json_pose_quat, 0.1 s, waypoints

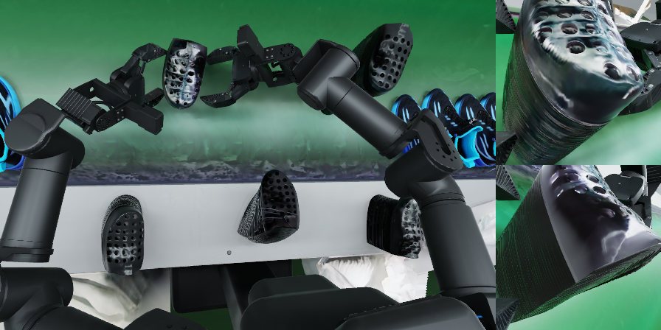R 465 177 66, -10 83 -55, 93 -12 -35, 108. L 485 253 75, 51 -61 -61, -71 10 -70, 108. Camera 298 208 877, -7 -20 -98, 1 -98 19
{"right": {"position": [0.465, 0.177, 0.066], "rotation": [0.413, -0.711, -0.520, -0.232], "gripper": 0.108}, "left": {"position": [0.485, 0.253, 0.075], "rotation": [0.041, -0.505, 0.740, -0.442], "gripper": 0.108}}

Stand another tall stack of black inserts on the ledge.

{"right": {"position": [0.435, 0.191, 0.086], "rotation": [0.442, -0.665, -0.560, -0.223]}, "left": {"position": [0.446, 0.223, 0.085], "rotation": [0.039, -0.519, 0.719, -0.461]}}
